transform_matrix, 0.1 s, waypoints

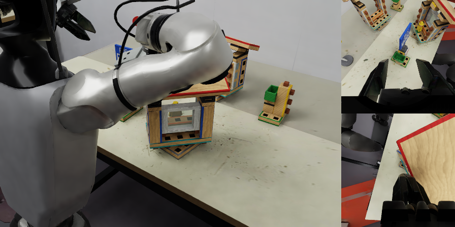R 208 -99 187, 12 12 -98, 92 35 16, 0. L 288 199 251, 40 -64 -65, -86 -52 -3, 49. Camera -253 -467 541, 67 49 -55, 59 -81 0
right matrix: -0.360 0.925 0.123 0.208 0.930 0.346 0.125 -0.099 0.073 0.160 -0.984 0.187; gripper: 0.000
left matrix: 0.320 -0.857 0.405 0.288 -0.572 -0.515 -0.639 0.199 0.756 -0.027 -0.655 0.251; gripper: 0.049

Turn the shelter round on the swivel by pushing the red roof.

right matrix: -0.343 0.933 0.109 0.223 0.936 0.330 0.127 -0.045 0.083 0.146 -0.986 0.188
left matrix: 0.318 -0.859 0.402 0.288 -0.573 -0.512 -0.640 0.199 0.755 -0.027 -0.655 0.251
